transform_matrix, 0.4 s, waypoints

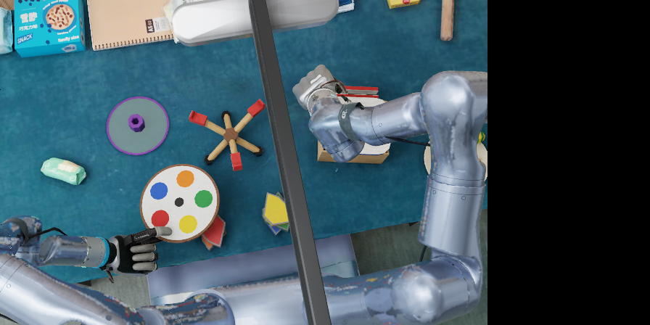R 379 -186 167, -37 -24 -90, 88 24 -42, 32, tips -10 101 120, -23 124 146, -30 85 92, -45 83 82, -60 78 70. L 197 162 118, 37 -93 9, -8 -13 -99, 6, tips -4 97 106, 16 105 139, 19 66 66, 34 65 59, 50 71 53. Camera -5 43 1221, 28 -4 -96, -15 -99 0
right matrix: -0.313 0.877 -0.365 0.379 0.942 0.237 -0.238 -0.186 -0.122 -0.418 -0.900 0.167; gripper: 0.032; thumb: -0.010 0.101 0.120; index: -0.023 0.124 0.146; middle: -0.030 0.085 0.092; ring: -0.045 0.083 0.082; little: -0.060 0.078 0.070
left matrix: -0.927 -0.077 0.367 0.197 -0.357 -0.125 -0.926 0.162 0.117 -0.989 0.088 0.118; gripper: 0.006; thumb: -0.004 0.097 0.106; index: 0.016 0.105 0.139; middle: 0.019 0.066 0.066; ring: 0.034 0.065 0.059; little: 0.050 0.071 0.053

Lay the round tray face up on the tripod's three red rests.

right matrix: -0.311 0.877 -0.366 0.379 0.943 0.236 -0.236 -0.186 -0.121 -0.418 -0.900 0.167; gripper: 0.037
left matrix: -0.972 -0.043 0.231 0.317 -0.229 -0.050 -0.972 0.066 0.053 -0.998 0.039 0.142; gripper: 0.000
